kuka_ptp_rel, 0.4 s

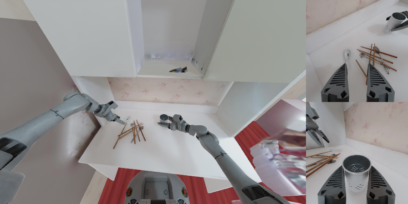R joints -55 -21 -9 -90 6 -9 38, 574 -57 68, 63 68 -38, 73 -68 0, 101. L joints 32 63 22 -103 -24 57 -48, 542 311 103, 32 -33 -89, -71 -71 1, 83. Base. Camera 55 23 699, 78 1 -63, 0 -100 -1

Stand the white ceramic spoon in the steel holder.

R: PTP_REL {A1 -3.22, A2 -3.41, A3 4.19, A4 -0.26, A5 2.46, A6 2.72, A7 3.34}
R: GRIP(95.4)
L: PTP_REL {A1 -5.37, A2 -4.46, A3 4.11, A4 7.88, A5 3.03, A6 -3.04, A7 -0.30}
L: GRIP(75.8)
